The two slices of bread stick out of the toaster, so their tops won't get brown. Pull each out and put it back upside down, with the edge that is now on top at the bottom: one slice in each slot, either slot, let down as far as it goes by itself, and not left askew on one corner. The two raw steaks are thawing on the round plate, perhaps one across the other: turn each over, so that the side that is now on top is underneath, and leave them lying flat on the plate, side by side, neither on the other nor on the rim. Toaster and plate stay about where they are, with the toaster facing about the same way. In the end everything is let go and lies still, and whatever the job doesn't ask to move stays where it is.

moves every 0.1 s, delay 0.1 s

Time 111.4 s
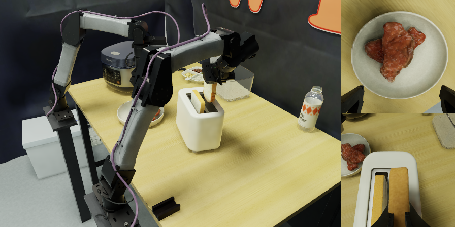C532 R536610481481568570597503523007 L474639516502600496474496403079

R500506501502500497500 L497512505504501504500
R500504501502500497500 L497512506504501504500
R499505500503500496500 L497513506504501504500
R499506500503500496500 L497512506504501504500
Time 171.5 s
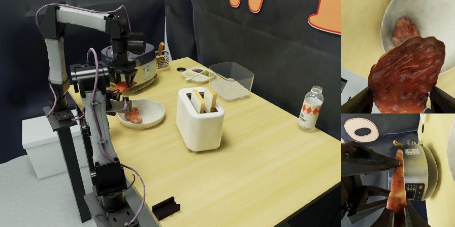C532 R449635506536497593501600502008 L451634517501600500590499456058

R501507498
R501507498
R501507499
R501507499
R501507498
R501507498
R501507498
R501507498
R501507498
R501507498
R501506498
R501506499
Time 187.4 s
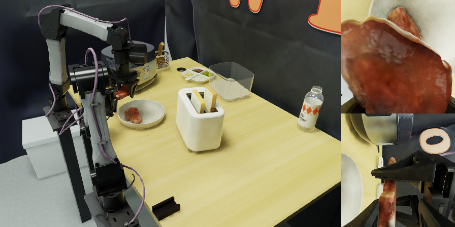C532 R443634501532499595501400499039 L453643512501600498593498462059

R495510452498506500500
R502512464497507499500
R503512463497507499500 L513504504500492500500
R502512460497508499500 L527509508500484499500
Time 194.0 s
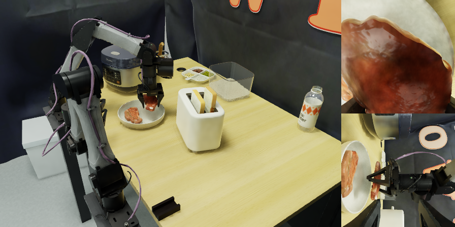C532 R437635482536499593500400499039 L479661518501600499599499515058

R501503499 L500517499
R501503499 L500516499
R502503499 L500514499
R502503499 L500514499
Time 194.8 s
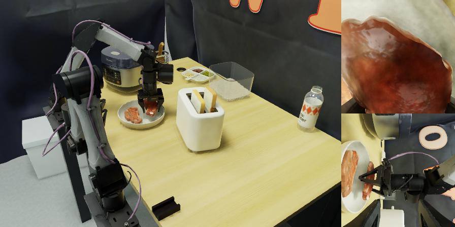C532 R438635482536499593500400499039 L479667518501600499599499515058

R502503500 L498511499
R502502500 L498509499
R502502500 L498506499
R501502499 L498505499
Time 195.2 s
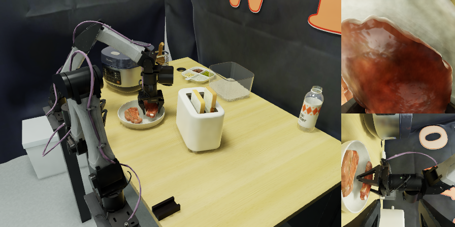C532 R438635482536500593500400500039 L479669518502600499599499515058

R501502499 L498505499
R501502499 L497505499
L497505499
L497505499
L497505499
L497505499
L498504499
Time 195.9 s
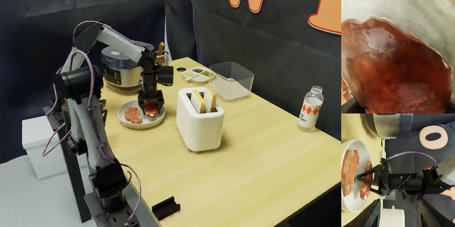C532 R438636482536500593500400500039 L479669518501600499599499515058

L500502499
hold
hold
hold
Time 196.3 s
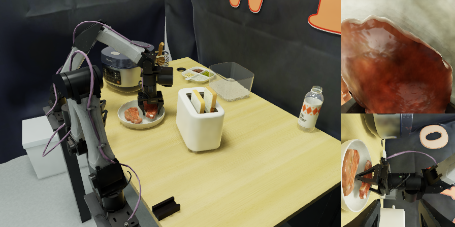C532 R438636481536500593500400500039 L479670518501600499599499515058

R500500500499500500540 L500501499499501500514
R500500500500500500540 L500500499500501500510
R500500500499500500522 L499501499500501500505
hold
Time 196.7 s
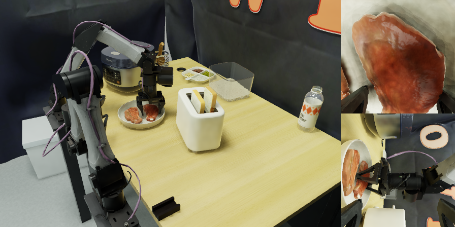C532 R438636481536500593501400500079 L479670518502600499599499514069

hold
hold
hold
R500498500
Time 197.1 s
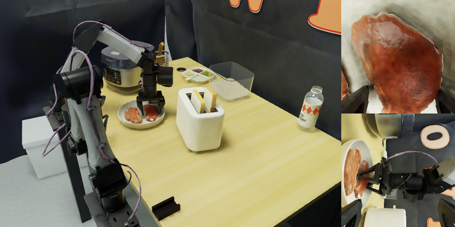C532 R438637481536501593500400501079 L479670518502600499599499514068

R500497500
R500496500 L501494499499500499500
R499497500 L502488499499500497500
R500497500 L502479499499500497500
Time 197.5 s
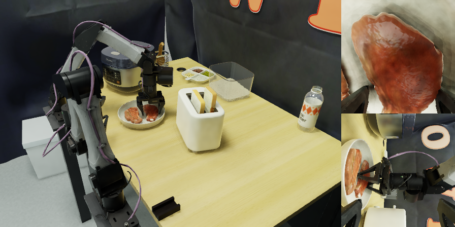C532 R438637481536501593500400502079 L479670518502600499599499514068

R500497501 L502470499499500496500
R500497501 L498456501499500496500
R499497500 L494443502499500497500
R499497500 L496449502499500497500
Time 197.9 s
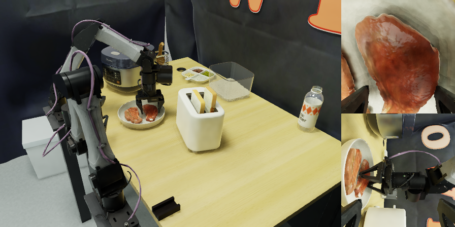C532 R438637481536501593500400502079 L478665518502600499599498513068

R500497501 L492449504
R500497501 L485452506499499500500
R500497501 L483455506
R499497500 L485453505
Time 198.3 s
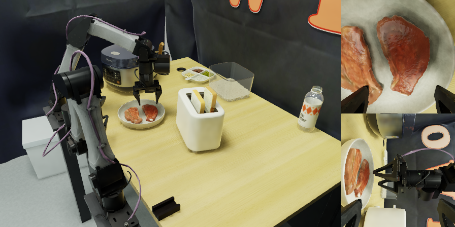C532 R438637481536501593500400502079 L475654519502600499599498512068

R499497500 L486455506499499499500
R499497501 L487459507
R500497501 L488464507
R500497501 L490469506499498500500
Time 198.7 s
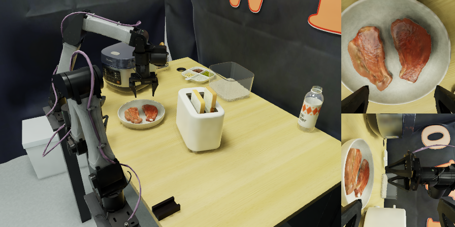C532 R438637481536501593500400502079 L472646519501600499599499512068

R499497501 L491472506
R499497500 L493473505
R499497500 L493475505
R499497501 L494474505
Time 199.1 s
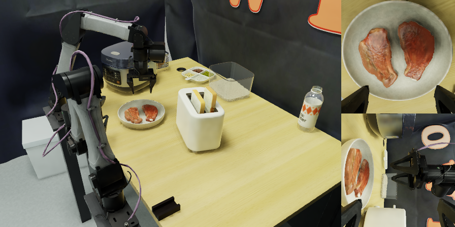C532 R438637481536501593500400502079 L469643520499600500599501512068

R500497501 L496474505499499497500
R500497501 L497478505499499497500
R499497501 L498483504499499497500
R499497500 L498485504499498497500
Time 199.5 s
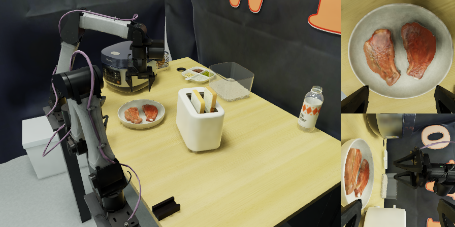C532 R438637481536501593500400502079 L469641521499600500599501511068

R499497500 L498485503499498497500
R500497501 L498485504499498497500
R500497501 L498485504499498497500
R500497501 L498485504499498497500
R499497500 L498485503499498497500
R499497500 L498485503499498497500
R499497500 L498487502499498497500
R500497501 L498490502
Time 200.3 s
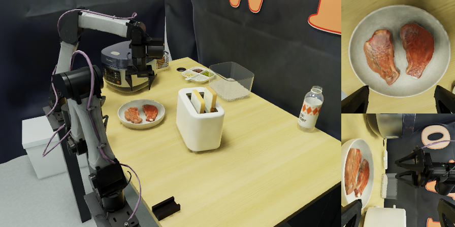C532 R438637481536501593500400502079 L469640521500600499599500512068

R500497501 L498492502
R500497501 L498492502
R499497500 L498492502
R499497500 L498492501
R499497501 L498492501
R500497501 L498492501
R500497501 L498492501
R499497500 L498492501
R499498500 L498493501
R499498501 L499495501
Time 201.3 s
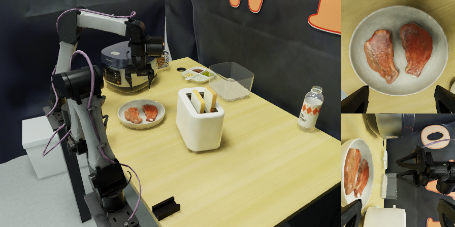C532 R438636481536501593500400501079 L468638522502600499599498512068

L500498500
hold
R499498501
R499498501
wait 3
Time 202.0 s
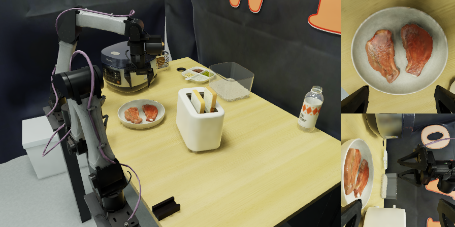C532 R438636481536501593500400501079 L468638522501600499599499513068

hold
hold
hold
hold
hold
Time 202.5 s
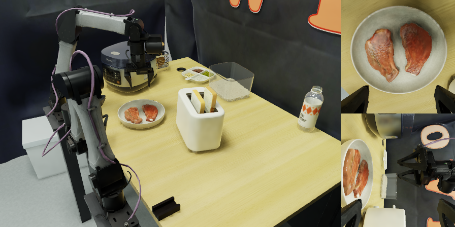C532 R438636482536501593500400501079 L468637521502600499599498513068

hold
hold
hold
hold
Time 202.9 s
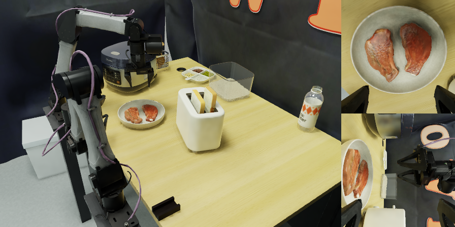C532 R438636482536501593500400501079 L468637521502600499599498513068

done
